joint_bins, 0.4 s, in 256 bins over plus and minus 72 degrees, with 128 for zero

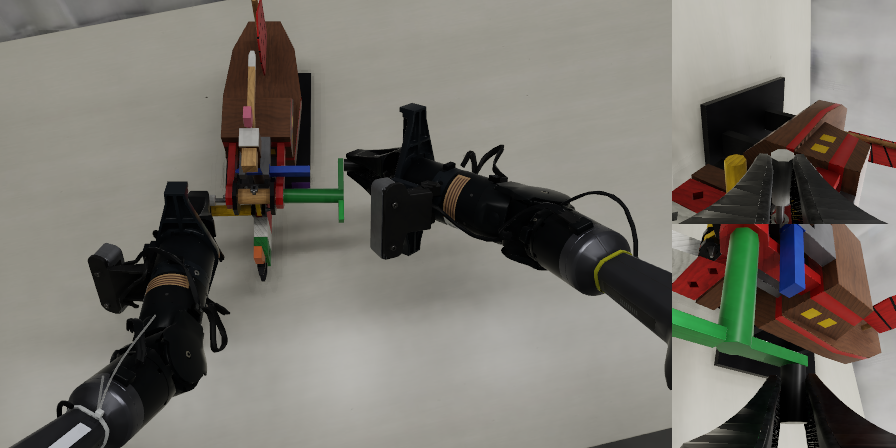R joints 21 105 -52 -60 -28 -12, 405 -54 147, 59 64 -49, 69 -9 72, 12. L joints -35 97 -39 -50 -31 -60, 384 130 137, 86 -13 -49, 49 -6 87, 11. Camera 76 18 904, 33 -4 -94, -13 -99 0

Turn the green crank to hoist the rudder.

128 128 128 128 128 128 1 125 129 126 123 127 131 0
